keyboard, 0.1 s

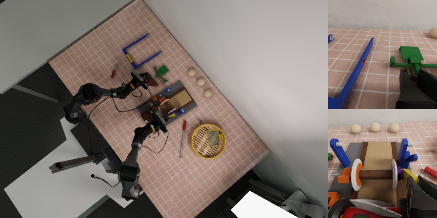R 27 1303 137, 72 50 48, 56 0 -83, 8. L -104 1346 426, 72 29 64, 66 0 -75, 19. Camera 1400, 0 99 14, 100 0 0

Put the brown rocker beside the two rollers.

R> x8 L> f1 x19
